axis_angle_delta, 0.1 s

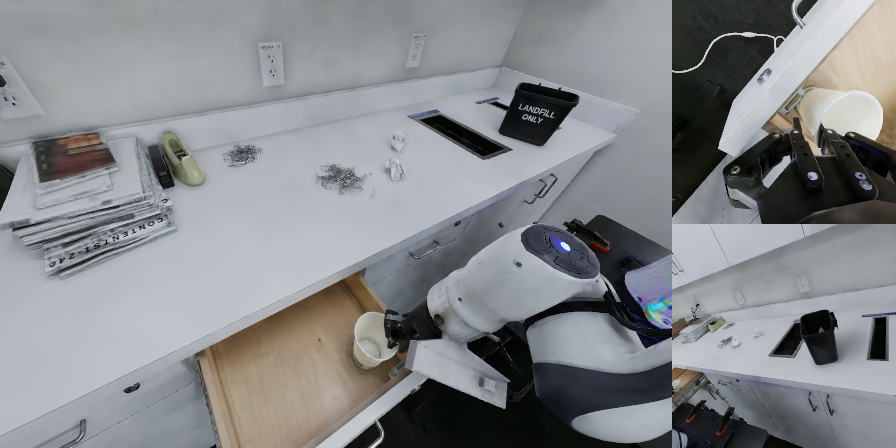R 490 -250 -73, 16 -20 -96, 63 -73 26, 20. Camera 731 -171 448, -44 -56 -70, -82 57 6

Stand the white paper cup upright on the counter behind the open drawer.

position: 0.5 -0.1 0.0; rotation: -0.05 -0.73 -0.68 1.0; gripper: 2.1
